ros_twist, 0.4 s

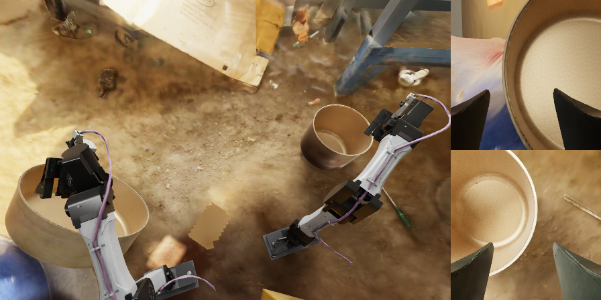R 230 -639 329, 36 -52 -77, -83 -56 -1, 66. L 322 422 473, 50 78 -38, 12 -49 -86, 73. Camera 15 24 1114, 39 -12 -91, -30 -95 0

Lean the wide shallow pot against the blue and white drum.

right_twist: {linear: {x: 0.000, y: 0.000, z: 0.000}, angular: {x: 0.00, y: 0.00, z: 0.00}}
right_gripper: {position: 0.066}
left_twist: {linear: {x: 0.010, y: 0.002, z: -0.006}, angular: {x: 0.01, y: 0.02, z: 0.04}}
left_gripper: {position: 0.074}
